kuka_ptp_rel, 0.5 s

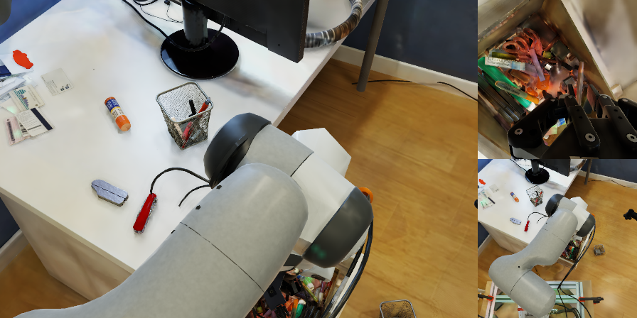R joints -35 74 14 -102 47 176 -22, 476 -174 -268, 16 23 -96, 80 54 26, 25. Camera -94 -152 900, 62 6 -78, 10 -99 0

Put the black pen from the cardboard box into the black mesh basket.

PTP_REL {A1 -0.31, A2 0.13, A3 0.23, A4 0.02, A5 -0.06, A6 0.18, A7 -0.27}
GRIP(24.7)
